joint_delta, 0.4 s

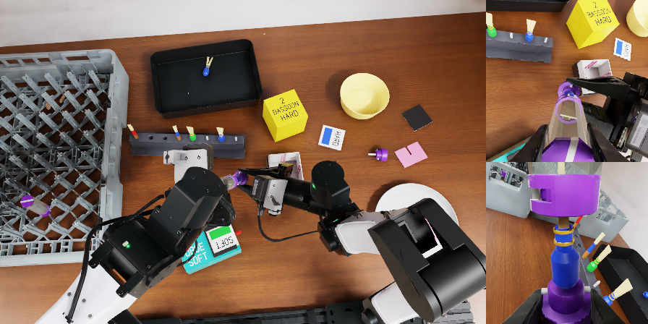R joints 24 96 20 62 -41 -39, 289 -1 130, 41 89 -17, 82 -28 50, 29. L joints -45 63 58 -43 -13 -41, 241 48 237, 61 -33 -72, -12 -94 32, 26. Camera 21 11 915, 36 -2 -93, -8 -100 -1

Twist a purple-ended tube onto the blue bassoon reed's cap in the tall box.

R500500500500500500471 L502512482529501504474
